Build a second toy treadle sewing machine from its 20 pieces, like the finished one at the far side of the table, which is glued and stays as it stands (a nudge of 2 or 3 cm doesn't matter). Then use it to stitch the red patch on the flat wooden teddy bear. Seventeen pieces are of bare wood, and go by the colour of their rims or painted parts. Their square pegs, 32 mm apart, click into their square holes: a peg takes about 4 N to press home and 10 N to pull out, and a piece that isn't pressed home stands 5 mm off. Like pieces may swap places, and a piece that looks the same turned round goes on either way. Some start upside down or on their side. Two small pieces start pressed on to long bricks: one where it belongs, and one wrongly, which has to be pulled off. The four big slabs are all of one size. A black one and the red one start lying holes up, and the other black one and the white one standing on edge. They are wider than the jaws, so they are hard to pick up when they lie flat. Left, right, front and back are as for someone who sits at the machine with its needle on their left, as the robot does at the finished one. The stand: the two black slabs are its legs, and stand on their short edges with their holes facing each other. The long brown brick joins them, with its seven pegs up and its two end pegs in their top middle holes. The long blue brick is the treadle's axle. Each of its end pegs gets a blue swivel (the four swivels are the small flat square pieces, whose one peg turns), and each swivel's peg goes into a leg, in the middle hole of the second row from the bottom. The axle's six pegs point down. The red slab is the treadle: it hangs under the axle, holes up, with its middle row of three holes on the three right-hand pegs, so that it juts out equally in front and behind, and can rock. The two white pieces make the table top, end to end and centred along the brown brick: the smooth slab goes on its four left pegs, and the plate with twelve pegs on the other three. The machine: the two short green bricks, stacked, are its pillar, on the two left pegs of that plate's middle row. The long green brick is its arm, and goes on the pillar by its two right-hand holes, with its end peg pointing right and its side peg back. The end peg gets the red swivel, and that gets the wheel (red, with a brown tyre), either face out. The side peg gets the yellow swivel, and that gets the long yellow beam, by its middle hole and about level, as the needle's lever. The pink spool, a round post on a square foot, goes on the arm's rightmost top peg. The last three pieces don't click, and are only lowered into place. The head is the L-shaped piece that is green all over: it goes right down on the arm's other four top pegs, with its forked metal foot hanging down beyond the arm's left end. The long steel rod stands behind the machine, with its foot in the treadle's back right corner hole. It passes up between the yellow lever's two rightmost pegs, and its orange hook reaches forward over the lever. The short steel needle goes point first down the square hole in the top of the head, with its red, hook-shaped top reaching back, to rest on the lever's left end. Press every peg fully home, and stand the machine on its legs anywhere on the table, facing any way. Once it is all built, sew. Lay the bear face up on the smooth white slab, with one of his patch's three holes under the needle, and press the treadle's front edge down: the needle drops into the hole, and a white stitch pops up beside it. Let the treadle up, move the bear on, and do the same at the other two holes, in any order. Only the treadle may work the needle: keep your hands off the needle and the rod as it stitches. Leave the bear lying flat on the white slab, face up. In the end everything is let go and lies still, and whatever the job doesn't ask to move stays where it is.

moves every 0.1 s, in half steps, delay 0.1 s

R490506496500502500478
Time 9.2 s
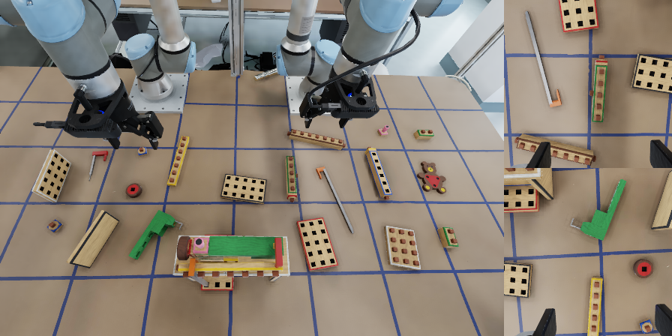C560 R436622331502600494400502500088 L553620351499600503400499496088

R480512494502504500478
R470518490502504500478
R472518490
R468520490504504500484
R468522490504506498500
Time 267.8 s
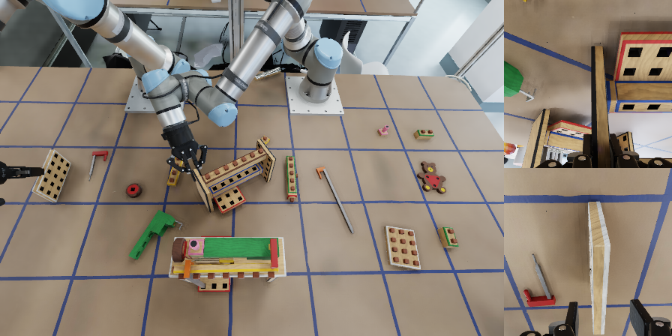C560 R335672341497586550400500495050 L465669337533570437586505550017

L502508500
L502506500
L502504500
hold
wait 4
L500502500500500500527
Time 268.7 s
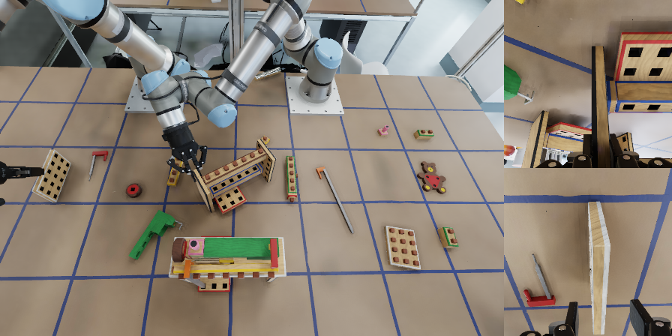C560 R335672341497586550400500495050 L465670337534570437586504550017

L500502500500500500527
L500502500500500500527
L500502500500500500527
L500500500500500500519
L500500500500500500505
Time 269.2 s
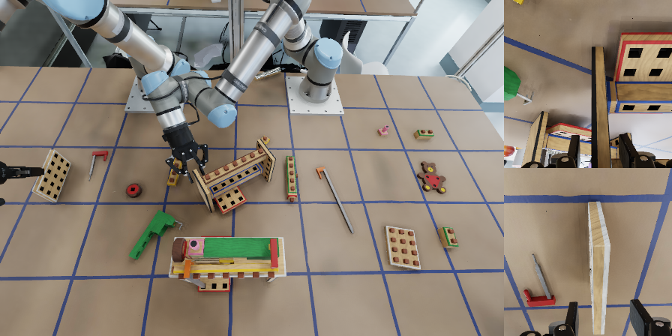C560 R335672341497586550400500495050 L465671337534570437586503550044

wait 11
R500510506
R502518510
R502526514
R502524514
R500524514
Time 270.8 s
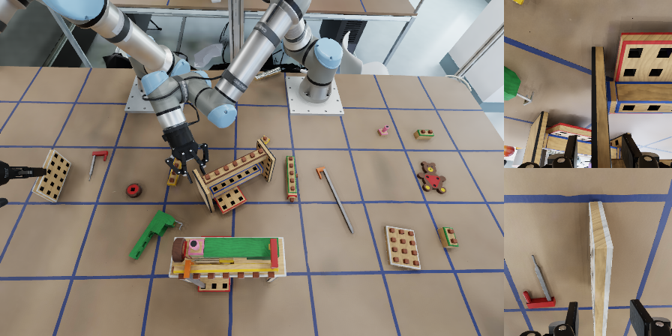C560 R335674342498586550400500495050 L465671337534570437586503550044

R500524514
R498522514
R498522514
R498520514
R498518512
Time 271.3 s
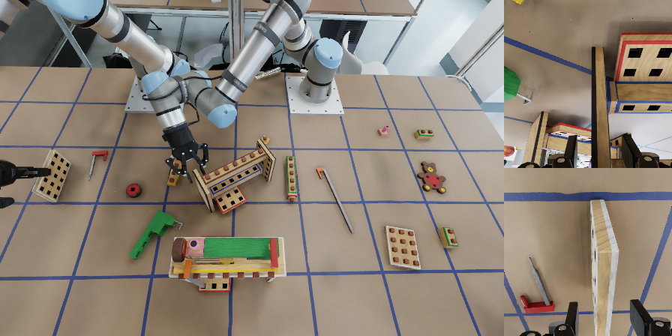C560 R335677344498586550400500495050 L465671337534570437586503550044

R498516512
R498514510
R498512510
R498512508
R498510508
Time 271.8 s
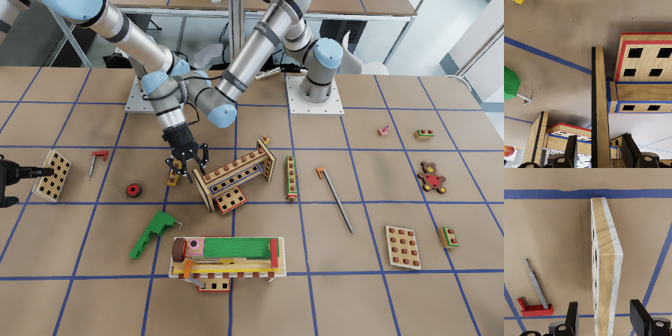C560 R335680346498586550400500495050 L465671337534570437586503550044

R498508506
R498508506
R498508506
R498508506
R498506506
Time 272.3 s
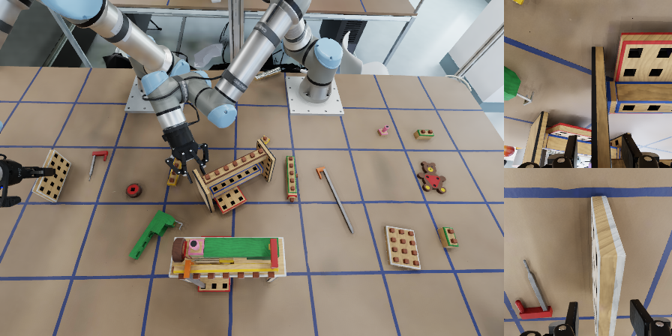C560 R335681346498586550400500495050 L465671337534570437586503550044

R498506506
R498506504
R498506504
R498506504
R498506504
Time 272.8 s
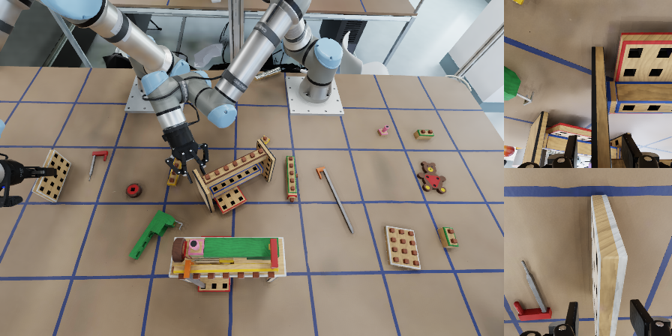C560 R335682347498586550400500495050 L465671337534570437586503550044

R498508506
R498508506
R498506506
R498504504
hold
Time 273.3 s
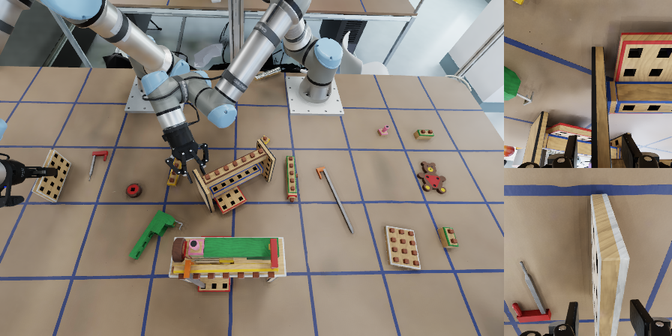C560 R335683348498586550400500495050 L465671337534570437586503550044

R500502502500500500460
R500500500500500500460
R500500500500500500460
hold
R500500500500500500460
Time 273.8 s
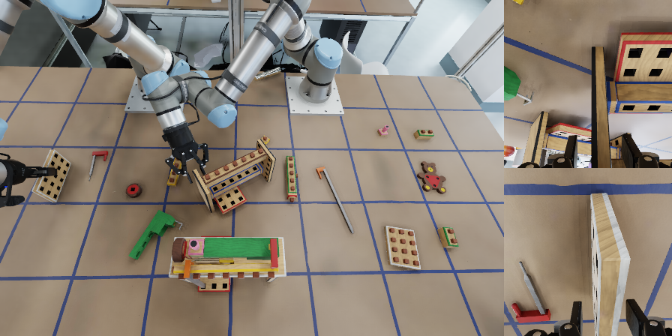C560 R335684348498586550400500495029 L465671337534570437586503550044

R500500500500500500471
R500500500500500500483
R500500500500500500483
R500500500500500500483
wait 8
R500480500 L494486512
R500462500 L488474522
R502426500 L478454536502498504500
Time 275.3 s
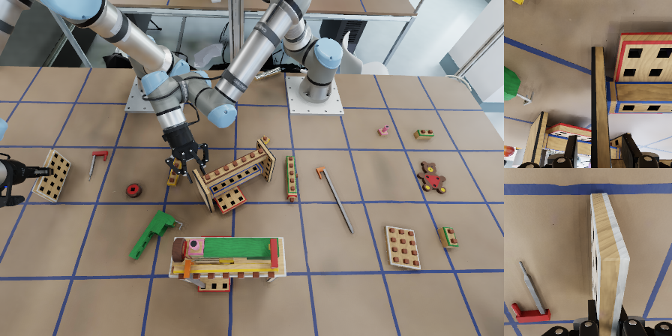C560 R335683348498586550400500495017 L465670337534570437586503551044

R504396498 L470434546504498508500
R508398498 L474440540506496510500
R512410496 L478450530506496512500
R514426496 L484464520508494514500
R518438496 L488474512508494514500
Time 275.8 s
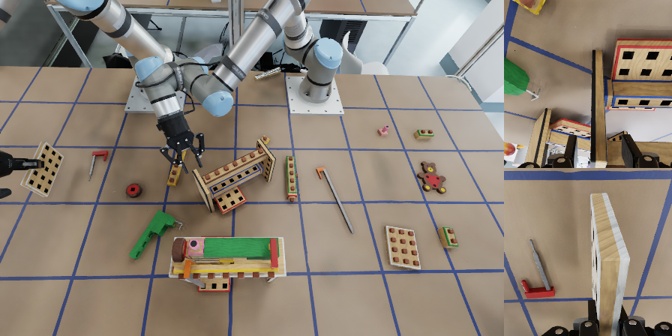C560 R336670348498586550400500495017 L461663342532573440585505552044

R518446496 L492478508508494514500
R518448496 L494480504508494514500
R518450496 L496482502508494514500
R516458496 L496484502506494514500
R518458494 L496484500506494514500
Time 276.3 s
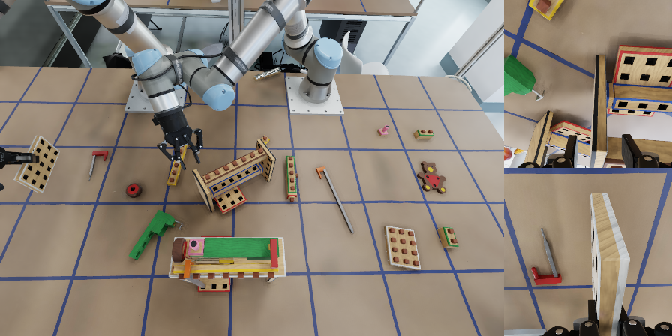C560 R338663348498586550400500495017 L460660343529577444583508555044

R520458494498498498490 L496484500506494514500
R524458494 L494482500508494514500
R526456494 L494482500508494514500
R526456494498498498490 L494482500508494516500
R526454494498498498490 L494482500508494516500
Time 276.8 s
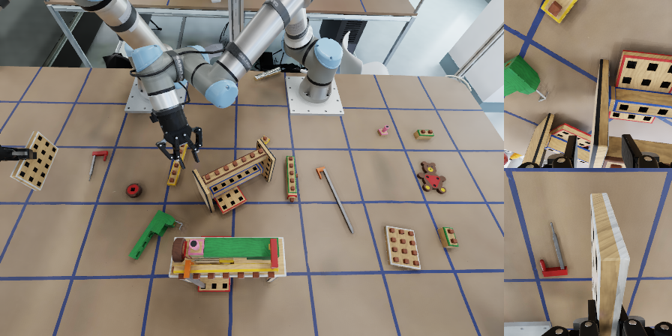C560 R341656347498587550400501495017 L460658343525582448580512558044

R526454494 L496482500508494516500
R520464496498498498490 L496484500506496512500
R526456494488490488490 L494476500512492522507
R532448492480480480490 L492466498516488530507
R540436490472472472490 L488456496522482540507
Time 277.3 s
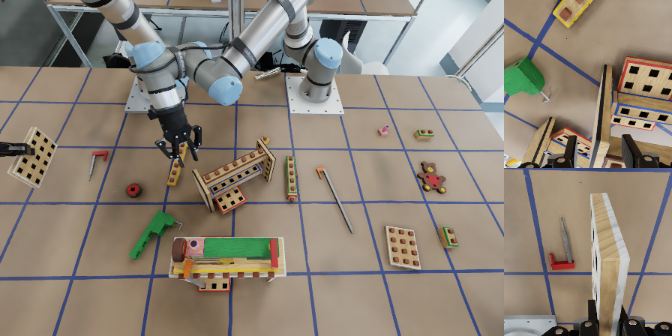C560 R345649346499588548400503492017 L459656343519586453577516561044

R544430490468468466490 L486450496526480546507
R550426490466466464490 L486446494528478550500
R552424490464464462490 L486444494528478552500
R556426490464464462490 L486442492530478552500
R560428488464462460490 L486442492530478554500
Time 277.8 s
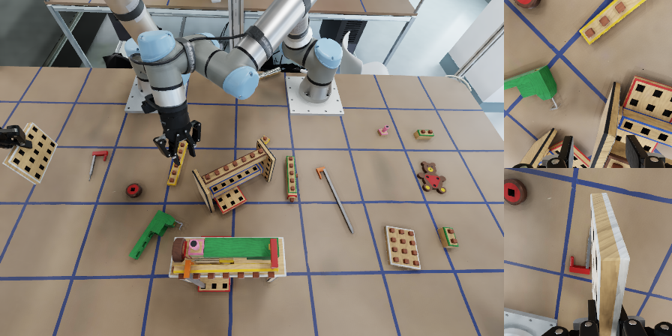C560 R351639345509594532405518473017 L457649343501594467565524572051

R568434488464462460490 L486442490530478554500
R572438486464462460490 L486442490530476554500
R568450488468468466490 L486446490526480548500
R562460490472472470490 L488452492522482540500
R556470490474476474490 L490458492520484536500
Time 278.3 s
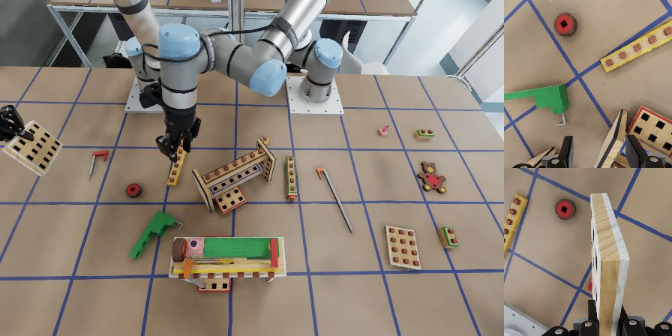C560 R361630343523596518417529452017 L455642341478596481549528583051

R550476492478480478490 L492464494516486530500
R548482492480480478490 L492466494516488528500
R548484492480480480490 L492468494516488528500
R550486492482480480490 L494470494516488528500
R546488492482482480490 L494472496514490526500
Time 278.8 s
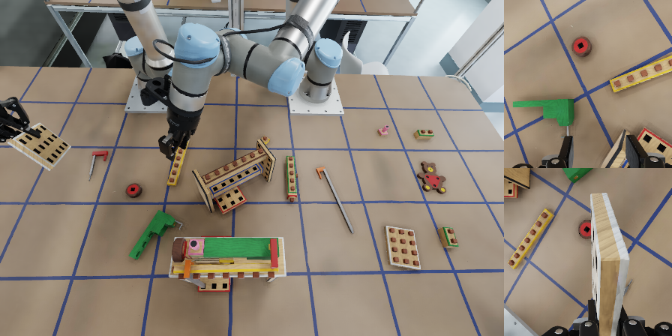C560 R368627342531594511425532441017 L454637340466593487540527588051

R548490492482482480490 L494470496514490526500
R548492492482482480490 L494470494514488526500
R550494492482482480490 L494468494514488528500
R548496492482482480490 L494470494514488526500
R548498492482482480490 L492470494514488526500
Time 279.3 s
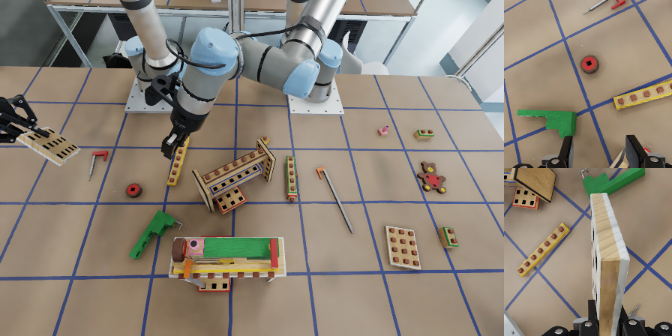C560 R376625340541591505436533431017 L453633339453588492530525592051

R548498492482482480490 L492470494516488526500
R550498492480480480490 L492468494516488528500
R548498494482482480490 L494470494514490526500
R548498494482482480490 L494470494514490526500
R550498492482482480490 L494470494514490528500
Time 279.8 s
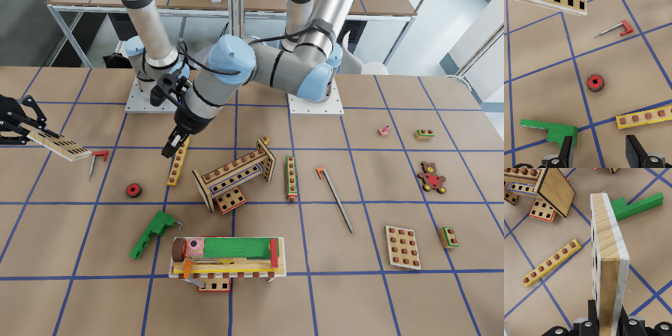C560 R383625339550587501447532422017 L452628338442581495521520596051

R550498492482482480490 L492468494516488528500
R548498492482482480490 L492470496514488526500
R550498492482482480490 L492470496514488526500
R550498492482480480490 L492468494514488526500
R552498492480480480490 L492468494516488528500
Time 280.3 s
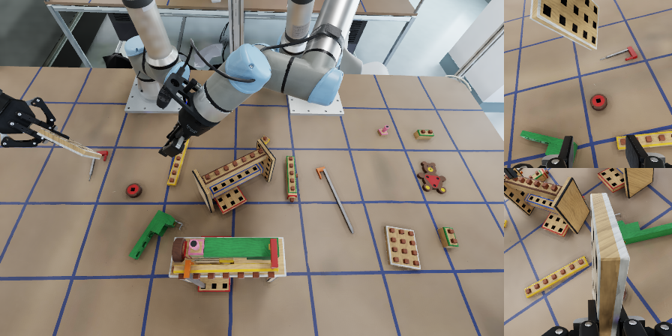C560 R390625338558581498457529414017 L451624337432573498513515598051

R548498492482482480490 L492470494514490526500
R550500492482482480490 L492470494514490526500
R550500492482482480490 L492470494514490526500
R552500492482480478490 L490470494516488528500
R548500494482482480490 L490474494516490526500
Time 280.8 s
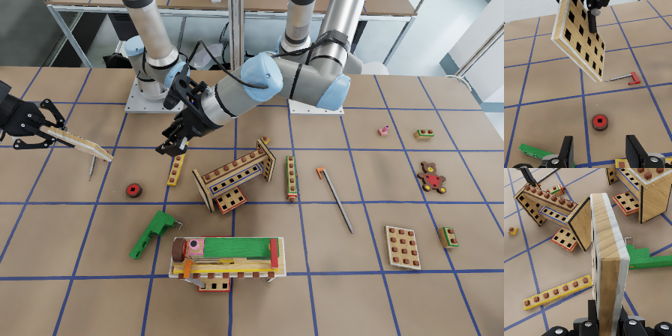C560 R396625337566575497468524409017 L449620337423564498506510599051

R550500494482482480490 L482482494514490524500
R550500492482482480490 L474488494512492522500
R550500492482482480490 L466492492512492520500
R548500492482482480490 L462496494510492518500
R546500492484482480490 L470498496508494512500
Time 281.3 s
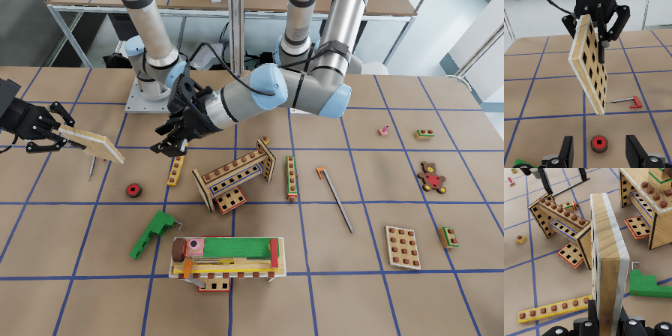C560 R404625336574567497480517404017 L446617335415553498500503600051

R542500494484484482490 L478500498506496508500
R538500494486484484490 L486502500
R536500494488486486490 L492502500
R532500496490488486490 L494502502
R530500496490490488490
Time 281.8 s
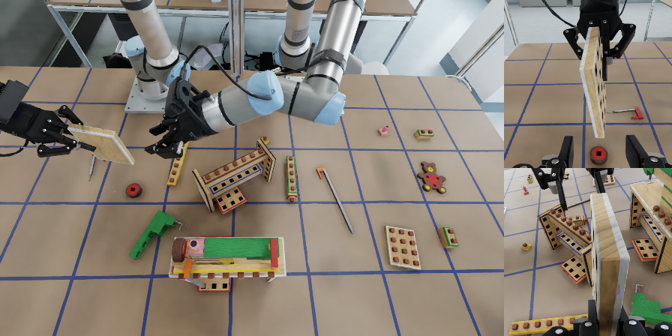C560 R410625335580560498489511401017 L444617335414550498498500600051

R524498496492492490490
R522498496492492492490
R520500496492492492490
R520500496494492492490
R518500496494494492490
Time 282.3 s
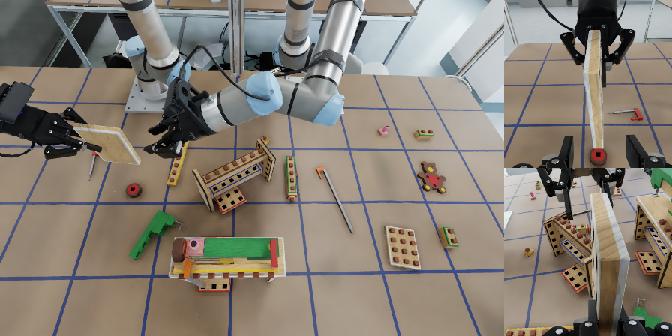C560 R413624335582557499494507400017 L443617335414550498498500600051

R516500496494494492490
R514500496494494494490
R514498496496496494490
R512498496496496496490
R512498496496496496490
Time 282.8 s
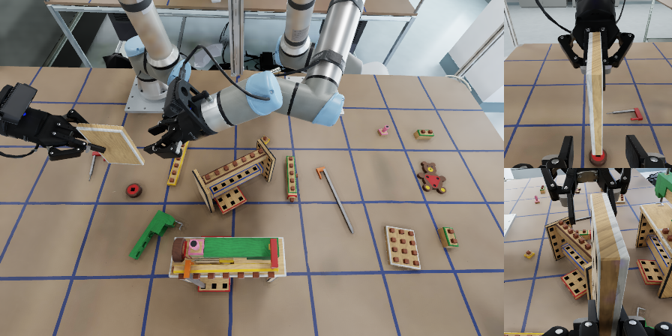C560 R415624334584554500497505400017 L443617335414550498498500600051

R512500498496496496490
R510500498496496496490
R510500498496496496490
R510500498496496496490
R510500496498496496490
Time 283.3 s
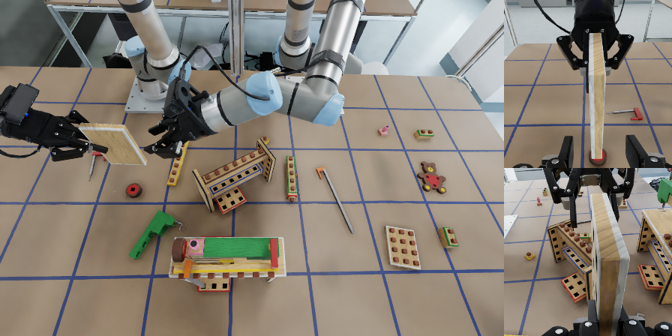C560 R416624334585553501499503400017 L443617335414550498498500600051

R510500496498496496490
R510500496
R510500498496498496490
R510500498
R508500498
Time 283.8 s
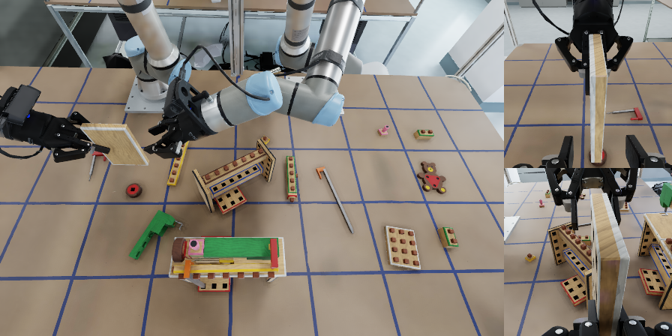C560 R418624334586551501501501400017 L443617335414550498498500600051

R506500500
R504500500
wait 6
L492504500
L484510500498502502500
L476516500
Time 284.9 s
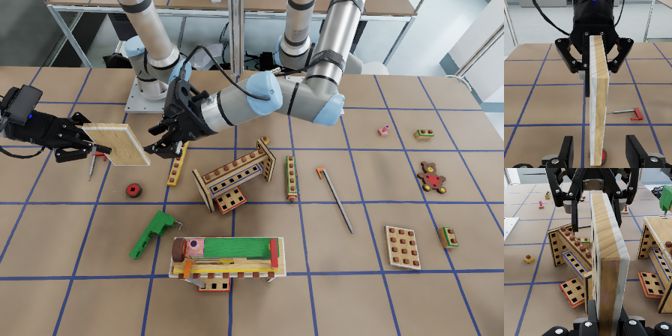C560 R419624334586550501501500400017 L443617335413550498498500600051

L474518500
L472518500
L472518500
L474518500
L474516498
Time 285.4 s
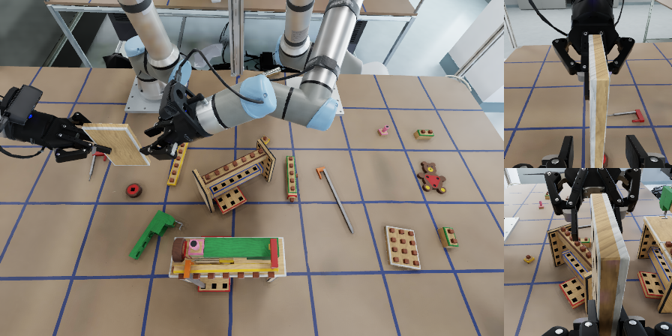C560 R419624334586550501501500400017 L439619335413549498498501600051

L476516498
L478514498
L480514500
L482514500
L482512500
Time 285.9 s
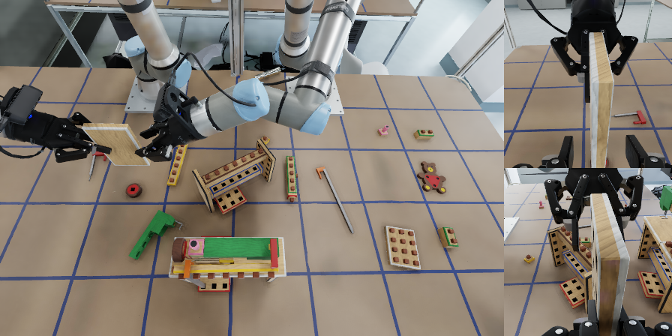C560 R418624334586550501501500400017 L437620335413549498498501600051

L484512500
L486510500
L488510500
L488510500
L488510500
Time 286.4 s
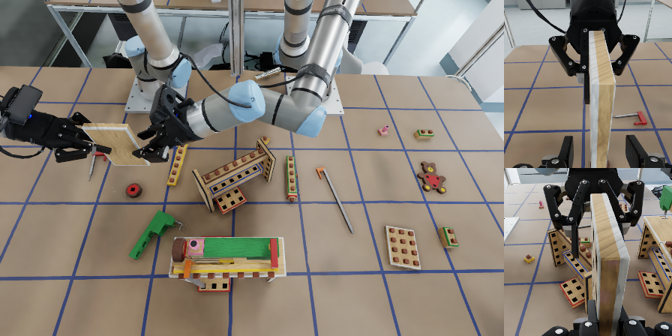C560 R418624334586550501501500400017 L435622335413549498498501600051

L490508500
L490508500
L490508500
L490508500
L490508500
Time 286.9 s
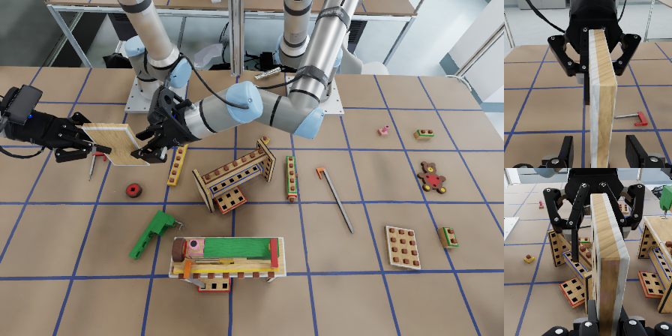C560 R418624334586550501501500400017 L433622335413549498498501600051

L490508500
L490508500
L490508500
L490508500
L492508500
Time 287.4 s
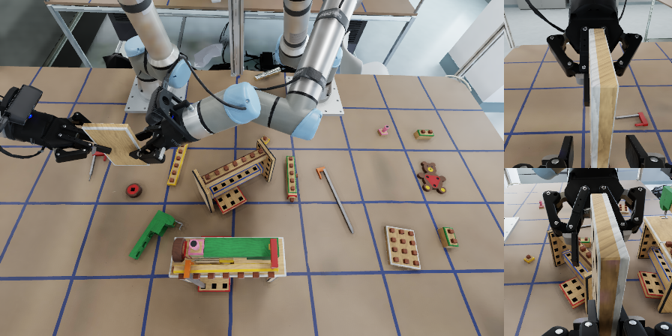C560 R418624334586550501501500400017 L432623335413549498498501600051

L492508500
L494506500
L496506500500500500460
L496504500500500500460
L498504500500500500460
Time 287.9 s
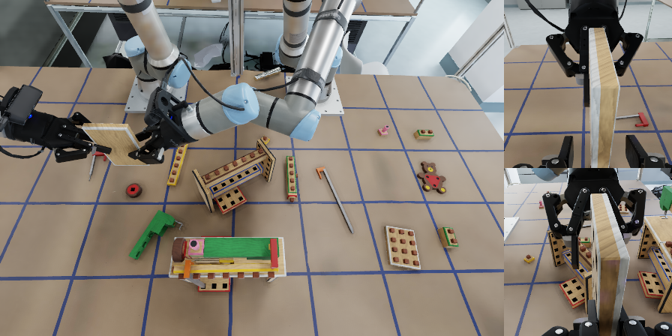C560 R418624334586550501501500400017 L432623335413549498498501600051

L498504500
L498504500502500500462
L498502500502500500477
L500502500502500500484
L500502500500500500484
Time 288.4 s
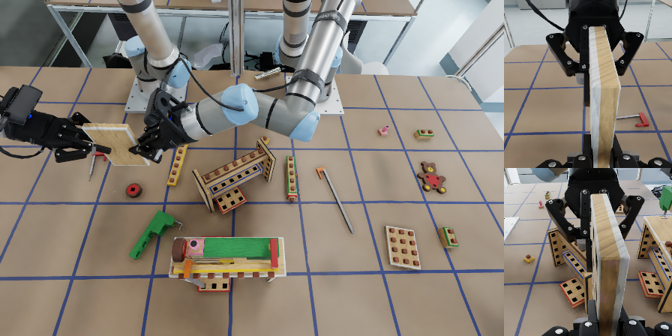C560 R418624334586550501501500400017 L431624335413549498498501600017

L500500500500500500484
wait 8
R502498500500498498526
R502498500500498498526
R502498500500498500526
R502500500500500500526
R502500500500500500526
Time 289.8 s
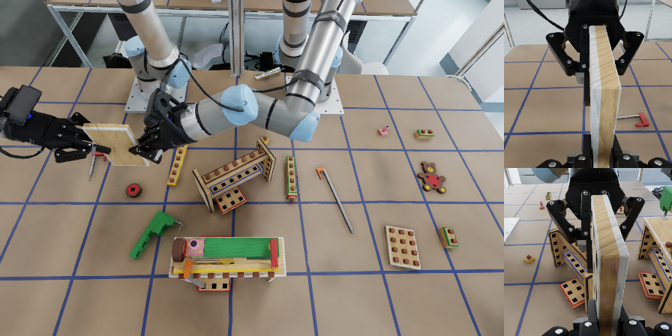C560 R418624334587550501502500400025 L431624335413549498498501600017

R500500500500500500510
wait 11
L506490500
L512480502
L518470502
L518472504
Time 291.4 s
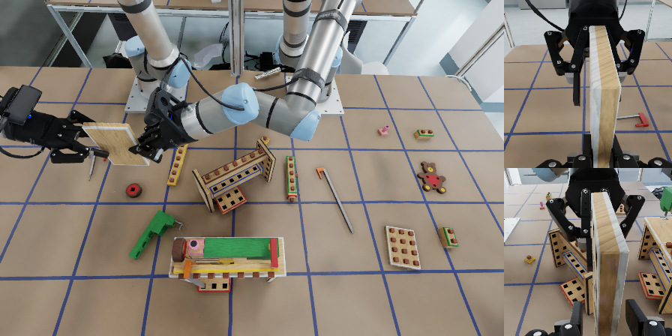C560 R419624334587550501502500400043 L432623335413549498498501600017

L522472500498504498490
L526472494494508496490
L530472490492510494490
L528474490492510494490
L530486486488514494490
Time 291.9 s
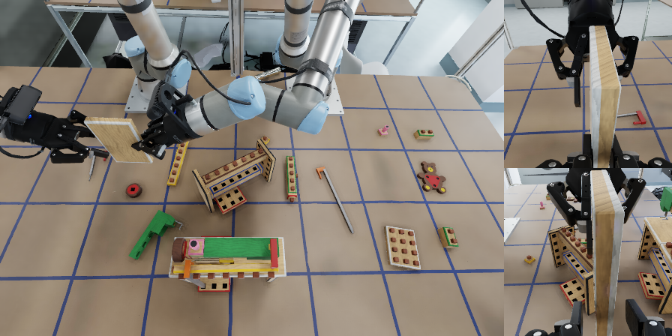C560 R419624334587550501502500400043 L436618334414551500501503600017

L532496482486518492490
L534504478482522492490
L534508478482522490490
L536512480482524492490
L538518482484524492490
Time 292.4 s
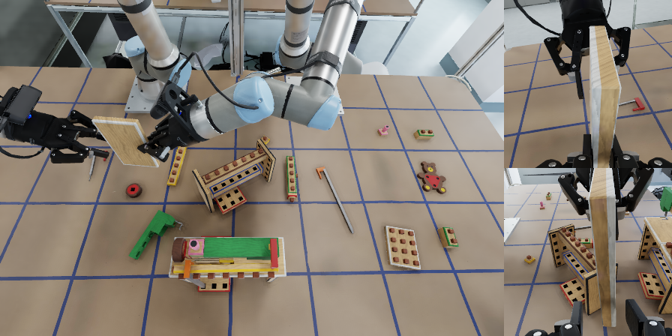C560 R418624334587550501502500400043 L441618332416555504511511599017

L540522484484524492490
L542524486484524494490
L536524488486522494490
L536524490486522496490
L538524492488522496490
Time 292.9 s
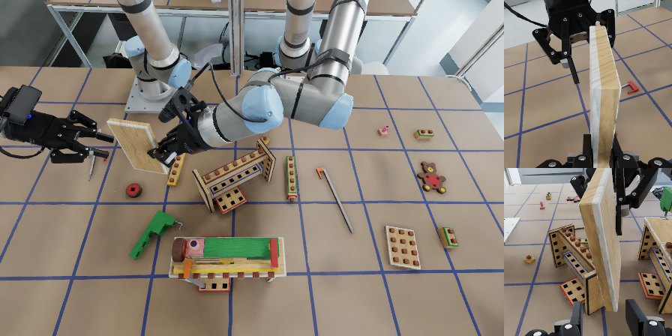C560 R418624334587550501502500400043 L447620330419558509524518595017

L540526492488522498490
L542526494488524498490
L540526494488522498490
L540524496488524500490
L542524498488524500490
